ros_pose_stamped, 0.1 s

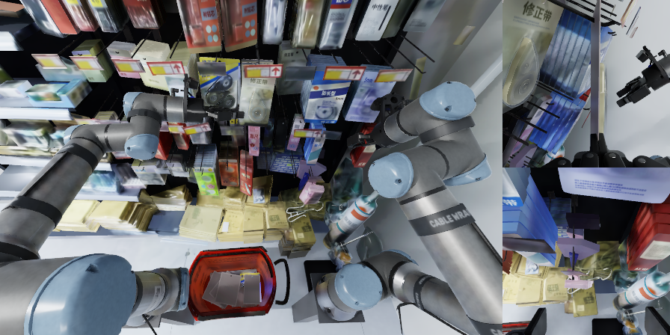R 371 -418 1164, 47 0 -88, -1 -100 -1, 88. L 438 -12 1247, 11 -98 -19, -89 -18 42, 3. Camera -115 -31 1662, 63 -2 -78, -2 -100 1
right_pose: {position: {x: 0.3710, y: -0.4176, z: 1.1636}, orientation: {x: -0.970, y: 0.005, z: -0.242, w: 0.002}}
right_gripper: {position: 0.0876}
left_pose: {position: {x: 0.4377, y: -0.0115, z: 1.2473}, orientation: {x: 0.673, y: -0.377, z: 0.370, w: 0.517}}
left_gripper: {position: 0.0028}

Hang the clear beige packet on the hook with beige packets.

left_pose: {position: {x: 0.4517, y: -0.0192, z: 1.2393}, orientation: {x: 0.672, y: -0.369, z: 0.456, w: 0.452}}
left_gripper: {position: 0.0000}
